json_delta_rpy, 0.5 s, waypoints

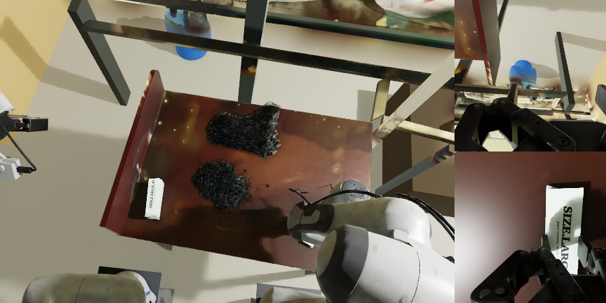R 269 -331 20, -10 2 -99, 41 91 -2, 36. L 374 455 425, 48 -1 -88, 0 100 -1, 88. Camera 62 -39 1163, 36 2 -93, 10 -99 2

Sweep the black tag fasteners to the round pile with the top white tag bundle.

{"right": {"position": {"x": 2.2, "y": 5.5, "z": -3.2}, "rotation": {"roll": 0.0, "pitch": 0.0, "yaw": 0.2}, "grip": 0.00}, "left": {"position": {"x": 0.0, "y": 0.1, "z": 0.0}}}
